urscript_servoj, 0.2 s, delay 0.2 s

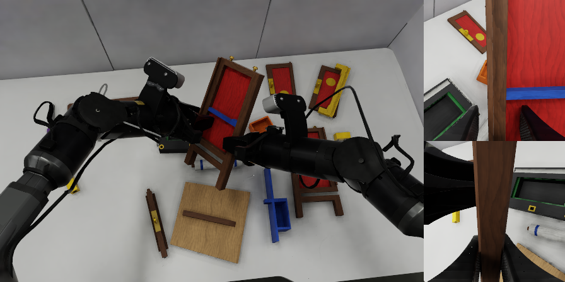R joints 23 93 -60 62 32 -30, 359 -55 233, 44 69 -57, 26 -71 -66, 16. L joints -22 111 -88 -53 44 51, 422 1 220, 27 -72 -64, -73 -58 35, 33. Camera 156 6 760, 37 -4 -93, -9 -100 1
servoj([0.4037, 1.6150, -1.0545, 1.0790, 0.5590, -0.5179]) # right
rq_move(214) # right
servoj([-0.3919, 1.9307, -1.5337, -0.9260, 0.7692, 0.8928]) # left
rq_move(170) # left

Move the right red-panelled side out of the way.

servoj([0.4037, 1.6150, -1.0545, 1.0790, 0.5590, -0.5213]) # right
rq_move(255) # right
servoj([-0.3676, 1.8920, -1.5091, -0.9215, 0.7942, 0.9005]) # left
rq_move(168) # left
